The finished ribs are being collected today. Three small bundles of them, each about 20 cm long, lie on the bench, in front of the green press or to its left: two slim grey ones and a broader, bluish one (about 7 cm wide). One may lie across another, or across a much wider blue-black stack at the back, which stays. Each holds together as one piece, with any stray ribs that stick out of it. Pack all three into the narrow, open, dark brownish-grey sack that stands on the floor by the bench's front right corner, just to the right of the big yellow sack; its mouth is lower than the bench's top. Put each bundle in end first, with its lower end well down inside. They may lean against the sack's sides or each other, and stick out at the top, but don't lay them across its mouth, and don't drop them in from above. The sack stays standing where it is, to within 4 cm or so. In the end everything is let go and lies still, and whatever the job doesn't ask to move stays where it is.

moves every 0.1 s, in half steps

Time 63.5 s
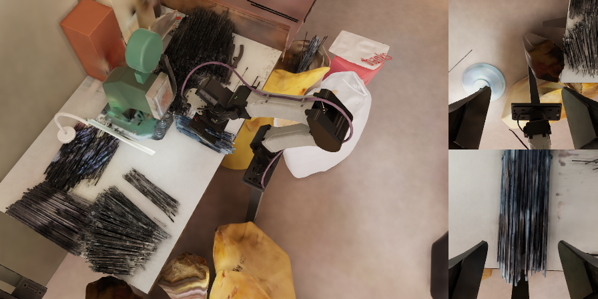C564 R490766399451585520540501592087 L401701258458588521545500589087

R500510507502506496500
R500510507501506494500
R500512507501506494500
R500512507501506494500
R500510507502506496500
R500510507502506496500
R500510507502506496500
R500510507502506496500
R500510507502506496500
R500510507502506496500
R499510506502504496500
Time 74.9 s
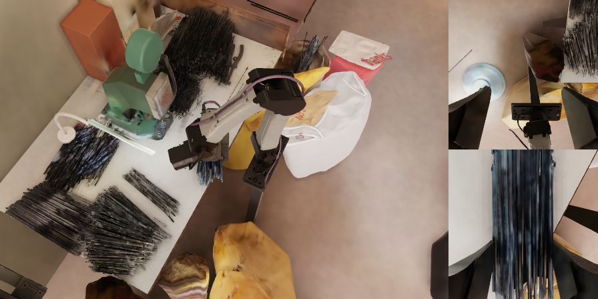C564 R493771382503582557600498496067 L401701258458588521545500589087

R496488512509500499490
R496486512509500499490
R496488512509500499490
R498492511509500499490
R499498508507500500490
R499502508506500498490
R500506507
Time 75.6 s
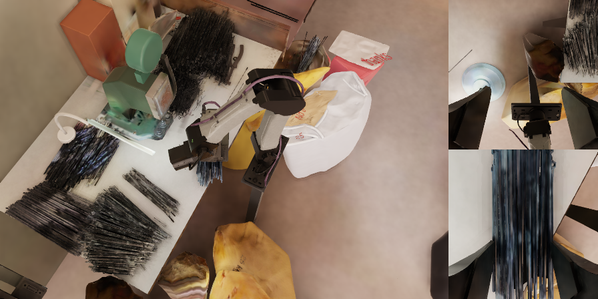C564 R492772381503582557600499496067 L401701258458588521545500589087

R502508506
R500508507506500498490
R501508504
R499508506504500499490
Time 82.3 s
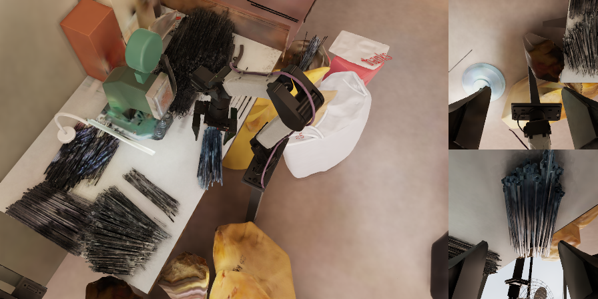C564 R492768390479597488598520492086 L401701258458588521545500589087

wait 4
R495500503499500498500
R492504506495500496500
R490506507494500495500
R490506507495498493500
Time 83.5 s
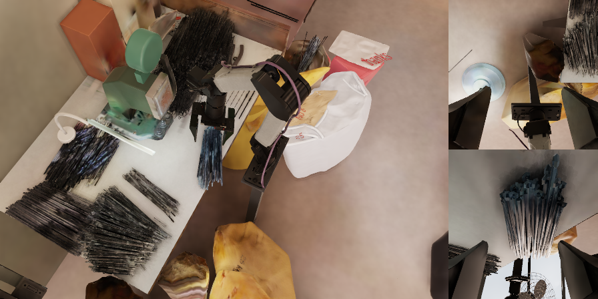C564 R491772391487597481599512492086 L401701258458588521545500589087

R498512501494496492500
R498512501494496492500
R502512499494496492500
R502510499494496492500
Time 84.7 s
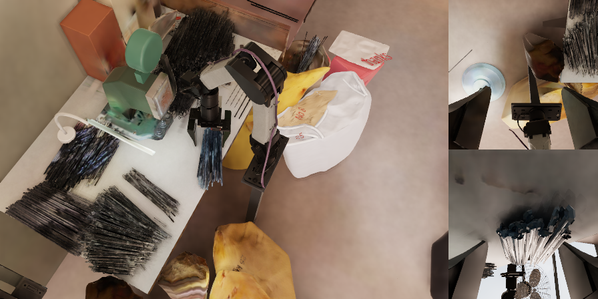C564 R491779392499596471600500495086 L401701258458588521545500589087

R507512495493498490500
R508514497493498490500
R500500500500500500500
R500500500500500500500
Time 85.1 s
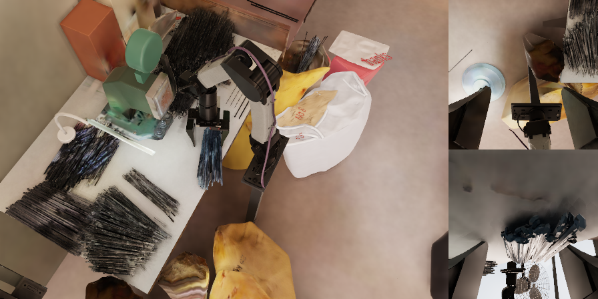C564 R490779392499595468600500496086 L401701258458588521545500589087

hold
hold
R500502500502500499486
R500504500502500499486
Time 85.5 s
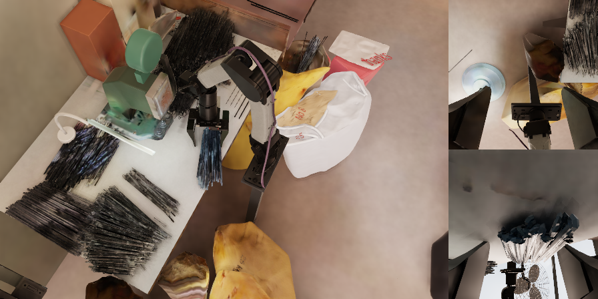C564 R490779392499595468600500496078 L401701258458588521545500589087

R500504500502500499460
R500504500502500499460
R500504500502500499460
R502504499502500499460
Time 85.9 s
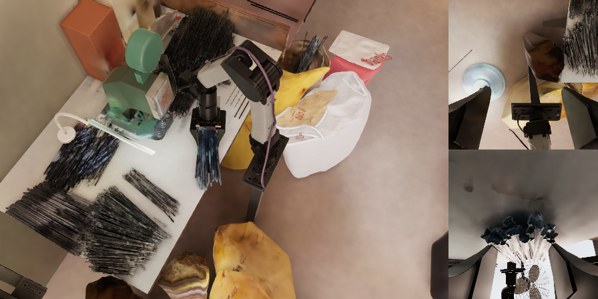C564 R490779392499595468600500496061 L401701258458588521545500589087

R502504499502500499460
R500504500
R502504499
R502504499
R502504499
R502504499
R502504499
R503504500
R501504502
R501504502
R501504502
R501504502
R501504502
R503504500
R506488491496502498490
R509472481490502497490
R515450472485502496490
R521430463477502495490
R529408458470502492490
R539390448461502491490
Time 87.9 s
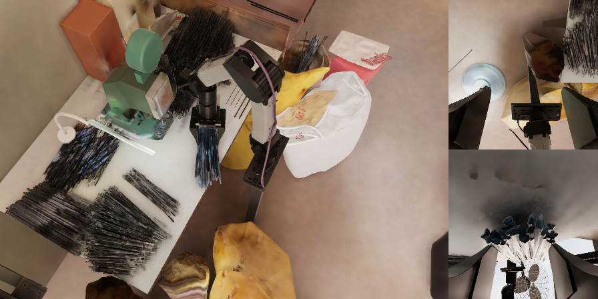C564 R490776392499595468600500496061 L401701258458588521545500589087

R550384450462500488490
R559382448462498488490
R567378463466494490490
R571374476471492491490
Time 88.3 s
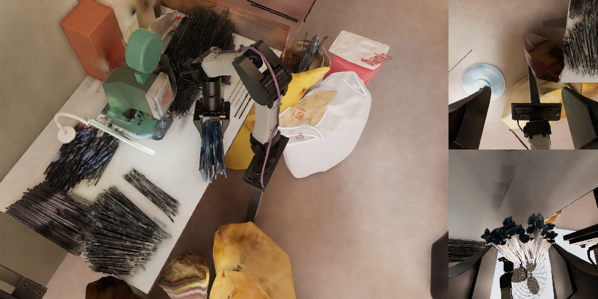C564 R494766394501593464600498497061 L401701258458588521545500589087

R577374502480494492490
R582374518488496494490
R582386523491498494490
R582398518493498493490
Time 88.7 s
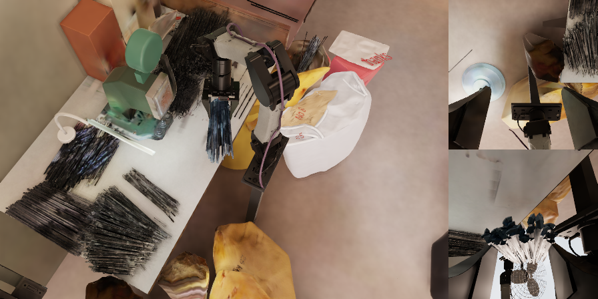C564 R501755407497596471600501493061 L401701258458588521545500589087

R576410510490496493490
R575420508493496493490
R572426512495498493490
R570432516495498493490
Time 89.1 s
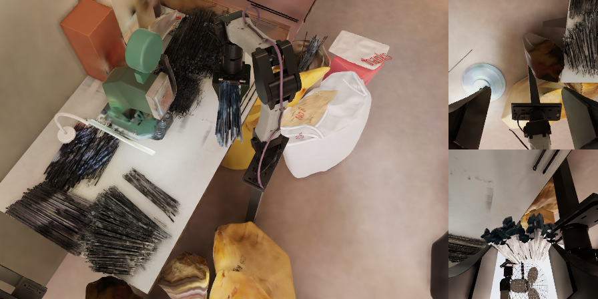C564 R509749418497598481600502491061 L401701258458588521545500589087

R554442494491496494490
R555446495491496494490
R558452498490496493490
R565450515495500493490
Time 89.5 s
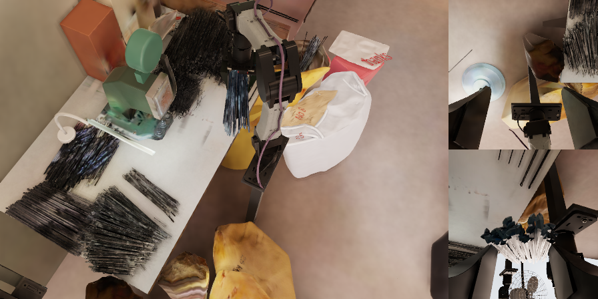C564 R515745427497599488599502489061 L401701258458588521545500589087

R553458502493498493490
R553462502494496492490
R555464508495494493490
R563460524501496494490
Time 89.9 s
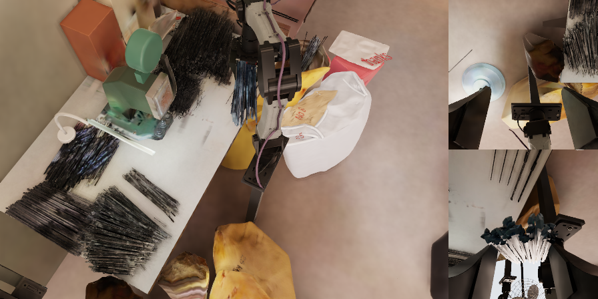C564 R522742435498600495599501487061 L401701258458588521545500589087

R551464510498496494490
R552468512500494493490
R550470516503494493490
R555470525505496494490
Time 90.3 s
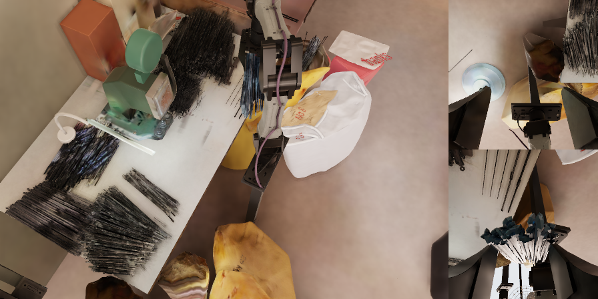C564 R529740441500600500599500486061 L401701258458588521545500589087

R553470526507498495490
R537474511504494495490
R531476502499498496490
R530476498498502497490
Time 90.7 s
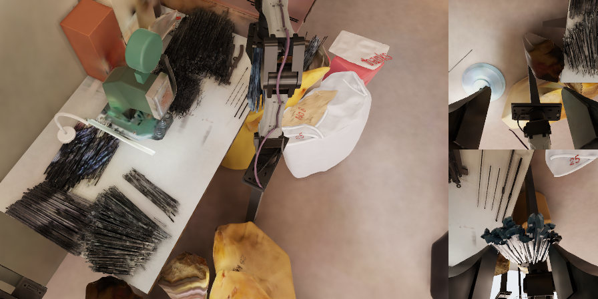C564 R535739446501600505599500485061 L401701258458588521545500589087

R532476500498504497490
R530476498498506497490
R527476496
R524476495498504497490
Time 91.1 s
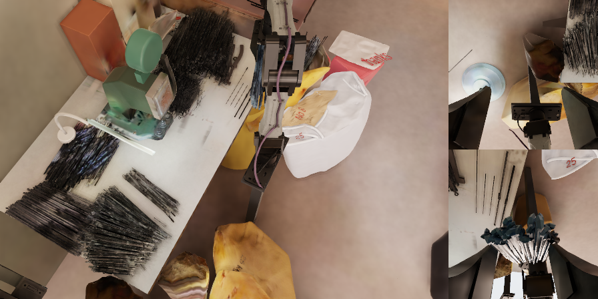C564 R538739449501600506598500481061 L401701258458588521545500589087

R524476495
R524476493498504497490
R521476492
R516476488
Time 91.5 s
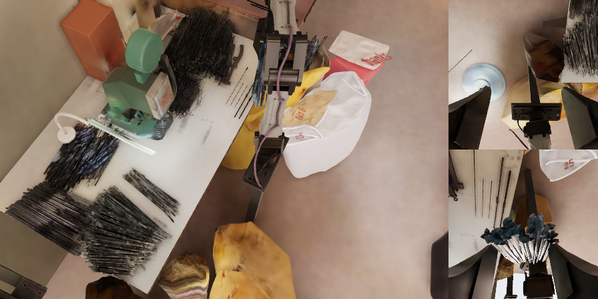C564 R540739450502600507598500478061 L401701258458588521545500589087

R512478486
R510478486
R508478484
R508478484
R508478484
R508478484
R508478484
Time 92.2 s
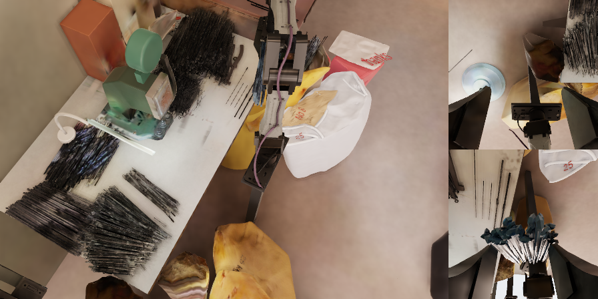C564 R541738451502600508598500478061 L401701258458588521545500589087

R509482481
R507488475492500499490
R504494475492500499490
R501494477493500500490
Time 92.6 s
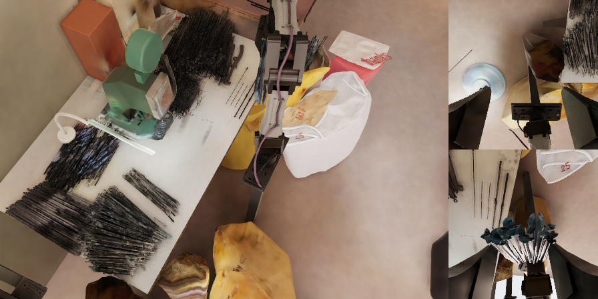C564 R542737451503600508598499479061 L401701258458588521545500589087

R501494480493500500490
R501494480493500500490
R518492495499498498490
R534490510505496497490
R554488531513494494490
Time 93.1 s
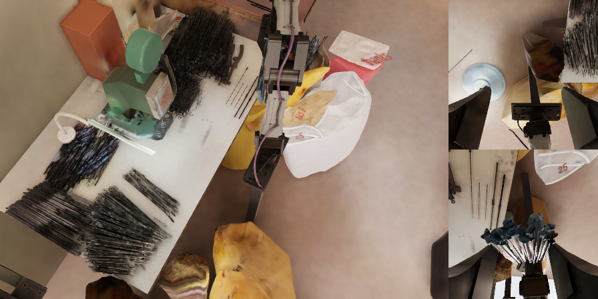C564 R545736452503599510598499479061 L401701258458588521545500589087

R562490549520492491490
R559494556522492489490
R559494569526492489490
R560490578531492488490
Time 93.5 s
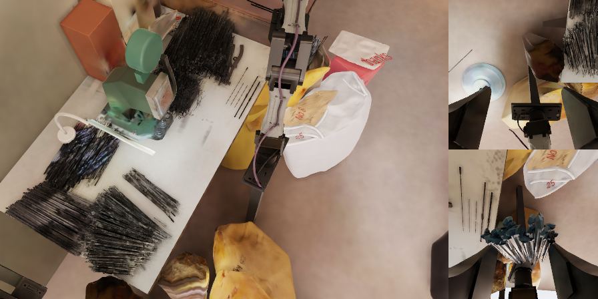C564 R554735458506598517598497480061 L401701258458588521545500589087

R564486587537492486490
R553486578532494487490
R555484581534496489490
R558482586536498489490
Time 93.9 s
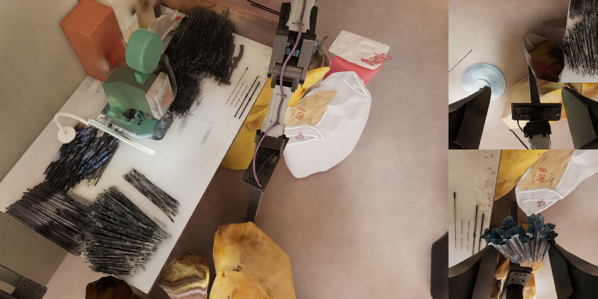C564 R562735466510596527598495481061 L401701258458588521545500589087

R569480594540500487490
R558478582536500489490
R558476586539500489490
R562474591542500490490
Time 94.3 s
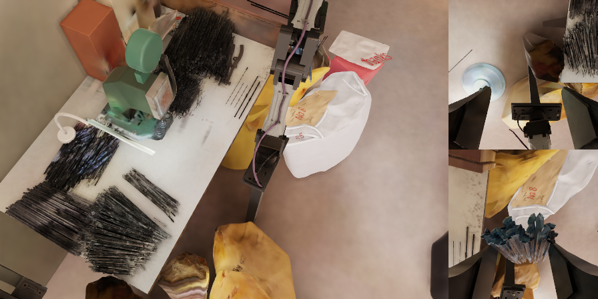C564 R570736472514592535597493478061 L401701258458588521545500589087

R569472598545502488490
R576470608550502487490
R577468612552502487490
R562462605550500487490
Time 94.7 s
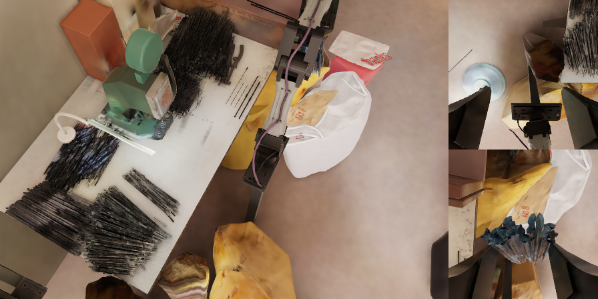C564 R581739480519588544596493473061 L401701258458588521545500589087

R562460608552500487490
R564456614557498487490
R567454619560500487490
R569454622561500486490
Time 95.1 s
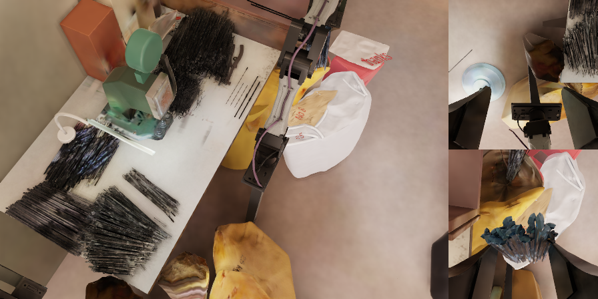C564 R589741488521582553595495470061 L401701258458588521545500589087

R564454619560500487490
R556450617560500487490
R549446615561500489490
R545442615562500488490
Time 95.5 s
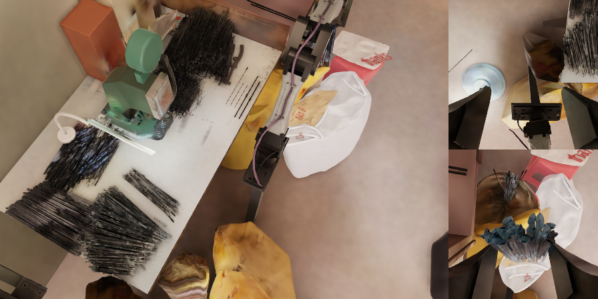C564 R595745497524575562595497468061 L401701258458588521545500589087

R542440612564500489490
R539442607562500491490
R536446602560500492490
R530450598557500491490
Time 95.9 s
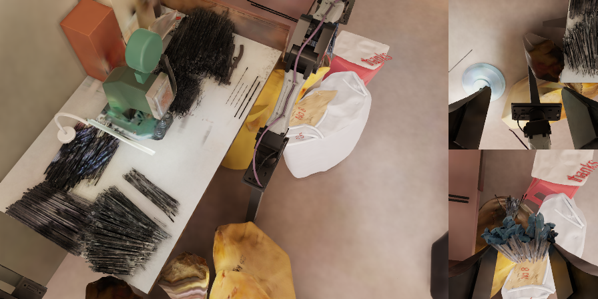C564 R600747506525567570594501465061 L401701258458588521545500589087

R527452594557500491490
R522454590556500492490
R520452587556498492490
R518450585556498492490
